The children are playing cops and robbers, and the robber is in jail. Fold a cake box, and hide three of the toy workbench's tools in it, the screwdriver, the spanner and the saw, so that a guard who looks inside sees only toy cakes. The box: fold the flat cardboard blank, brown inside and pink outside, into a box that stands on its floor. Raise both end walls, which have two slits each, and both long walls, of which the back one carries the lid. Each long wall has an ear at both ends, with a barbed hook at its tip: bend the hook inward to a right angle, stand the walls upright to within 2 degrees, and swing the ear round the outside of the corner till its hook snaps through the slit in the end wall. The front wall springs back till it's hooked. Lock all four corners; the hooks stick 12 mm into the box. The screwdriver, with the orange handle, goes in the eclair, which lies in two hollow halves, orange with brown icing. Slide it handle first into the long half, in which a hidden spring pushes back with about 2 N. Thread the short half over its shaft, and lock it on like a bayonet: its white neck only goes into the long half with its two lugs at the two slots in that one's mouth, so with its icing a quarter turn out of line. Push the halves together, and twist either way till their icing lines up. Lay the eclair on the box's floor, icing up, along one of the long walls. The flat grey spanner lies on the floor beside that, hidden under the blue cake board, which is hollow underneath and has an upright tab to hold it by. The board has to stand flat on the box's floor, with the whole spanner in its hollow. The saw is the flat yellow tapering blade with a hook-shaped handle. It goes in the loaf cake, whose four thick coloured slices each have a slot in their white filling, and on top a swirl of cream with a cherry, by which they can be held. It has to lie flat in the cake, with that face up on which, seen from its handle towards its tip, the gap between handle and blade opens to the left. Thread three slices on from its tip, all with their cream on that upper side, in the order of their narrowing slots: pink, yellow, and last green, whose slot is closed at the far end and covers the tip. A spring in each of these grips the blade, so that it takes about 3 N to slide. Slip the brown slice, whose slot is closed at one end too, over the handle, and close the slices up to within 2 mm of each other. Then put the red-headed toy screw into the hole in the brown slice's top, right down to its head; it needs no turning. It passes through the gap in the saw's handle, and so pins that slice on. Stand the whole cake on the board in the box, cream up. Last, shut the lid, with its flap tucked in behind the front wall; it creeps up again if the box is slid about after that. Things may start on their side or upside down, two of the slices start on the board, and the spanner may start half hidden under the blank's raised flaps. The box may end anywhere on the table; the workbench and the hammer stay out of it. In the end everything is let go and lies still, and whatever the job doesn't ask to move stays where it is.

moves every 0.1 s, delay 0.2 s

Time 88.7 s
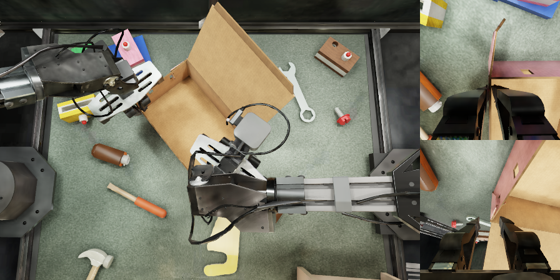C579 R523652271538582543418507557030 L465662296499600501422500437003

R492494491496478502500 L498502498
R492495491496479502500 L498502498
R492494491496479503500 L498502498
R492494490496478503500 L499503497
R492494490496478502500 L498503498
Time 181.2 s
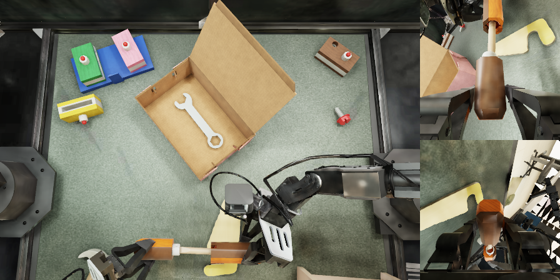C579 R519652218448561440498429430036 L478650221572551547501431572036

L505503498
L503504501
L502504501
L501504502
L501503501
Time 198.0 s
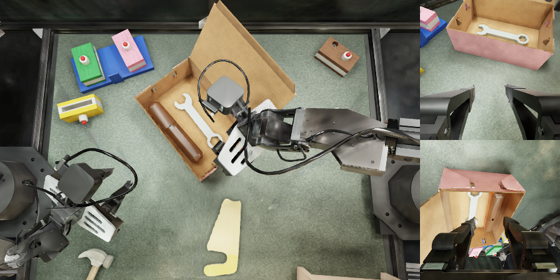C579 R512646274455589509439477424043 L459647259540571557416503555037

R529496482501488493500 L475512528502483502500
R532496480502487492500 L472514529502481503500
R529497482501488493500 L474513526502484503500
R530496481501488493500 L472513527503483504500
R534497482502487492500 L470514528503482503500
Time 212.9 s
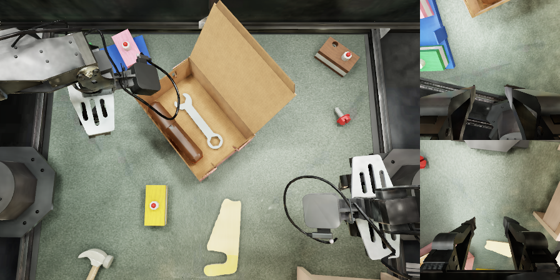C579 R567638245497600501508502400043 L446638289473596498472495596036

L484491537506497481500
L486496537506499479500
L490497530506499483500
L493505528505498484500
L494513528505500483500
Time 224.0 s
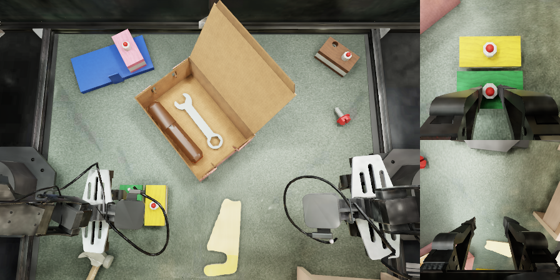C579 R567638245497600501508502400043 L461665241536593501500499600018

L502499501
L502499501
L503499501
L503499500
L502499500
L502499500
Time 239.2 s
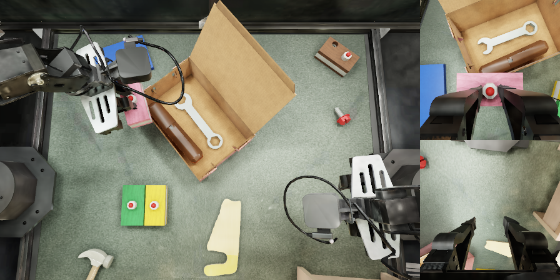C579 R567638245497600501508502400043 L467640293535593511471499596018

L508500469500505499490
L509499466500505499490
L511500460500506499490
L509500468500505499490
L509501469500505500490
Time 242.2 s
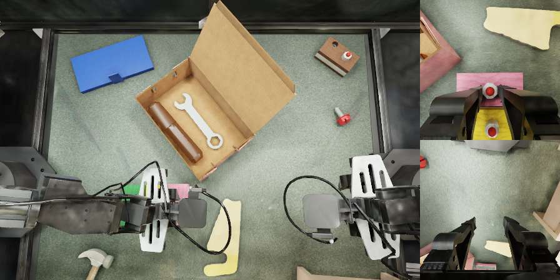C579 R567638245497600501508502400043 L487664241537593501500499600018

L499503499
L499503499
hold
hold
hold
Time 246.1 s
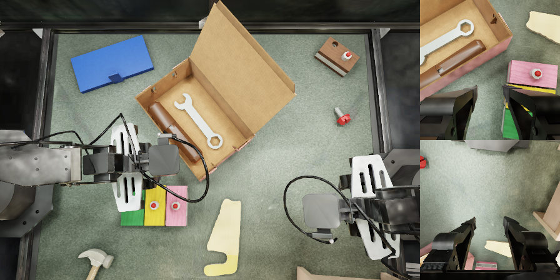C579 R567638245497600501508502400043 L476651263540592506486499599030

L484493530500495498500
L482492531500495498500
L479490537501494497500
L484492530501494498500
L483493529500495498500
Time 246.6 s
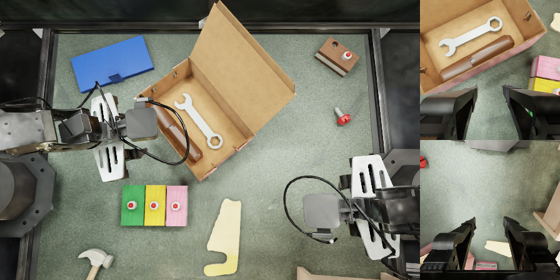C579 R567638245497600501508502400043 L470648276541591510479499598030

L482493530500496497500
L479493535501495497500
L478496537501495497500
L479499536500497497500
L484500528500497497500
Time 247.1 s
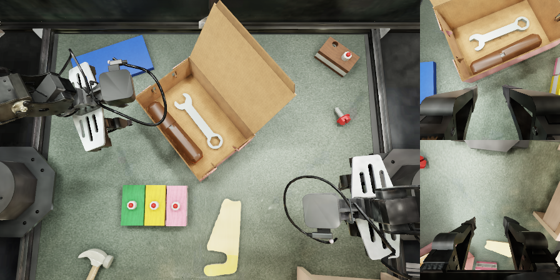C579 R567638245497600501508502400043 L462645290544589514473498596030

L486507527500497497500
L486514528500498497500
L487515526499497498500
L486518527499495498500
L488521525500497498500
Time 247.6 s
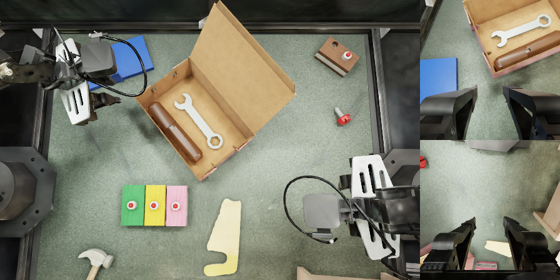C579 R567638245497600501508502400043 L455647302547587515471498596030

L487523525500496498500
L490517519499496498500
L492515514499497498500
L493515512
L493514513499497499500
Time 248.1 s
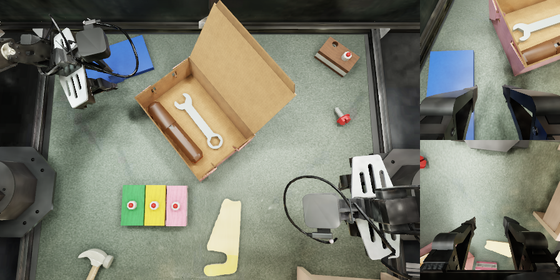C579 R567638245497600501508502400043 L451655312549586517469499595030

L493511512499497499500
L494509509
L495508508
L495508508
L496507508
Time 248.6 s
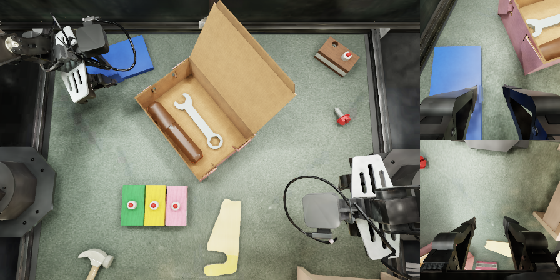C579 R567638245497600501508502400043 L449659316549585517467500594030

L496506509501498499500
L497504508
L497502505
L497502503
L497501502
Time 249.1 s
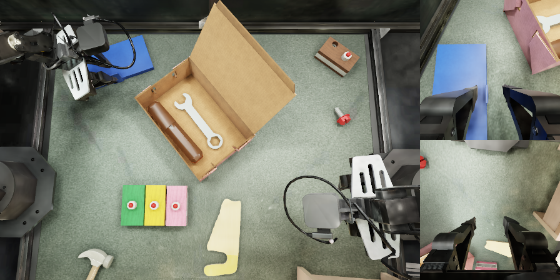C579 R567638245497600501508502400043 L448661318550585518466499594030

L497501502
L498501502
L498502501
hold
hold
hold
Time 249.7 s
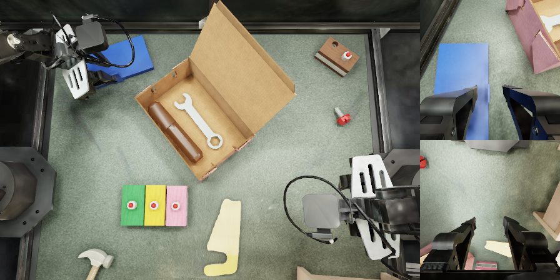C579 R567638245497600501508502400043 L448661319550585519466500594030

hold
L499506500500500500492
L499510500500500500492
L499511501499499500495
L499509500
L500508500
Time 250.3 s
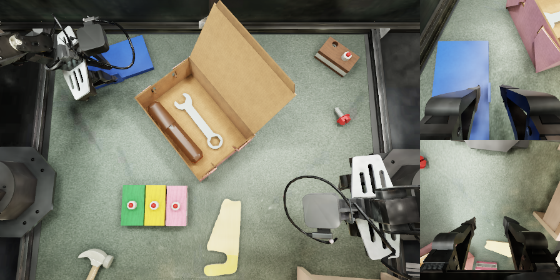C579 R567638245497600501508502400043 L448664319550585518466500594023

L500508500
L500508500
L499509500
L500507499
L500504499
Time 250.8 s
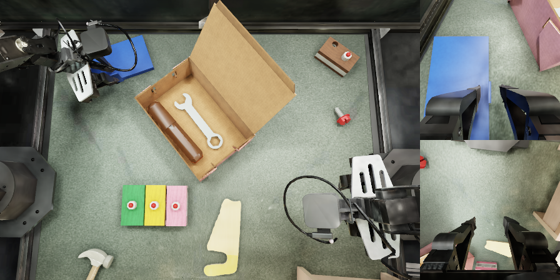C579 R567638245497600501508502400043 L448667319550585518466500594023

hold
hold
hold
hold
L500499500500501500478
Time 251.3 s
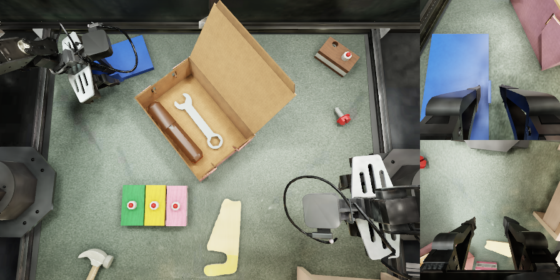C579 R567638245497600501508502400043 L447669319550585518465500594023

L500499500500501500478
L500499501500500500491
hold
hold
hold
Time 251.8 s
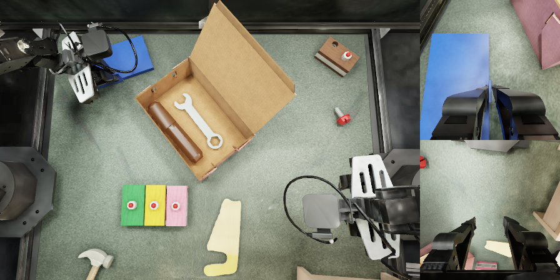C579 R567638245497600501508502400043 L447669319550585518465500594003

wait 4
L502490500
L502480500
L512461492501507499498
L521444487502513499498
L528439480503520499498
L531439478503523499498
L531441477502524499498
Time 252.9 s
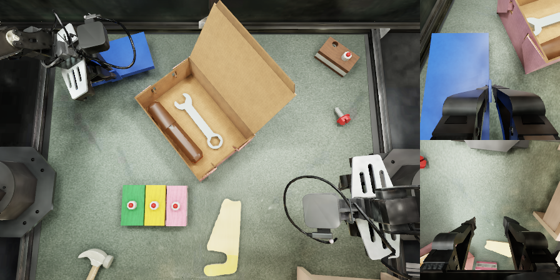C579 R567638245497600501508502400043 L450657315550586513473502596003

L531440477502524499498
L530444476501523498498
L531447476501523498498
L531458477501523498498
L530470476501524498498
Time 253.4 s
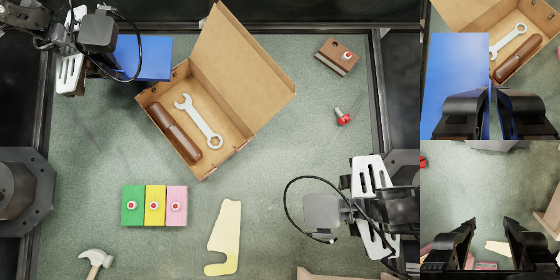C579 R567638245497600501508502400043 L463631304551586493510502599003

L530485475500524498498
L530494477500523498498
L530505478500522498498
L529511479500521498498
L530518479500521498498
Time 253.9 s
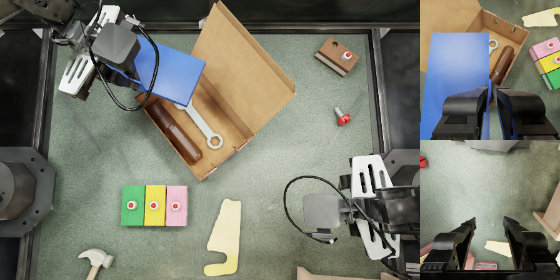C579 R567638245497600501508502400043 L474626295546586477544501590003

L529522480500521498498
L522515485499514498498
L519513486499513498498
L519513488500513498498
L520514486500514498498
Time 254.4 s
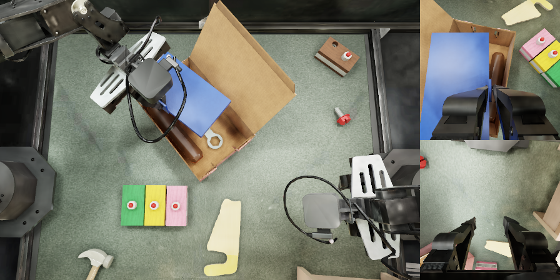C579 R567638245497600501508502400043 L483635289538586465565502576003

L516508488499510498498
L511507491499506498498
L509507493500504497498
L508506494500504497498
L507507493499503498498
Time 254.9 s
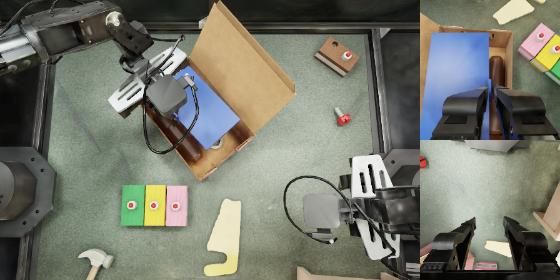C579 R567638245497600501508502400043 L487641286534586461574502568003

L505507493499503499498
L505506493499503499498
L505506493500503498498
L505506492500503498498
L504504493
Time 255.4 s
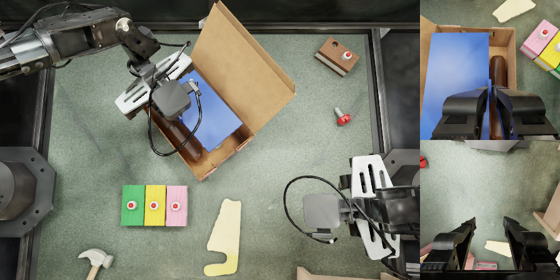C579 R567638245497600501508502400043 L488645286533585460576501565003

L503501493
L502499493
L502499494
L502498495
L501498497
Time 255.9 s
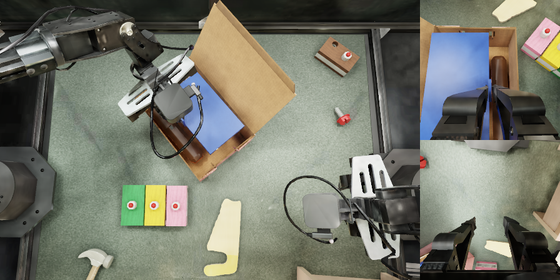C579 R567638245497600501508502400043 L489647285533585459577501564003

L500498499
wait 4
L500502500
L501505499501501500498
L501507500
L501509500502501500498
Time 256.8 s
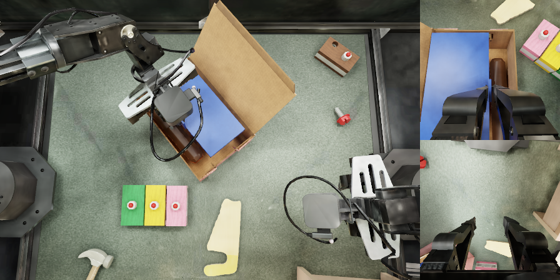C579 R567638245497600501508502400043 L490647284533585459577500563003

L500516500
L500520500
L499525500
L499526500
L500526499
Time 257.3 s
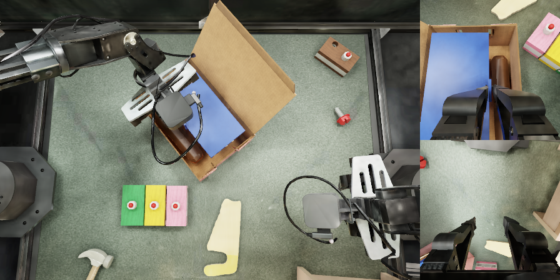C579 R567638245497600501508502400043 L490652284534586461578498562003

L500525501
L499524500
L499522501
L500518501
L499516501
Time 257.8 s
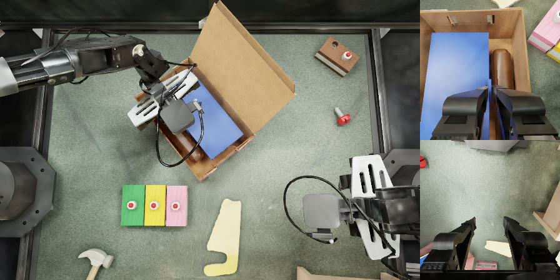C579 R567638245497600501508502400043 L490661284534586461578498562003

L498514500
L498513501
L498512501
L498513501
L498512501
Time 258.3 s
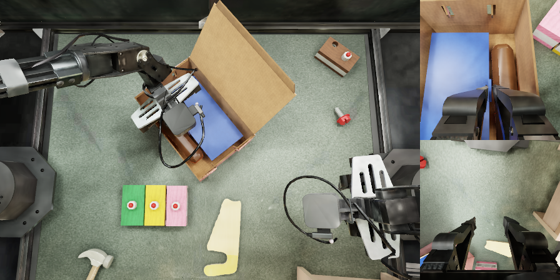C579 R567638245497600501508502400043 L490665284534586461578498562003

L498509501
L498507501
L498505500
L498506501
L498506500
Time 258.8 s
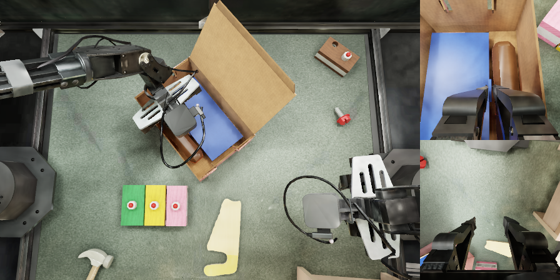C579 R567638245497600501508502400043 L491667284534586461578498562003

L498504501
L499501502
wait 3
R489506491500499500500 L499501500500500500514
R479511482500498500500 L499501500500500500506
R471514474500497500500
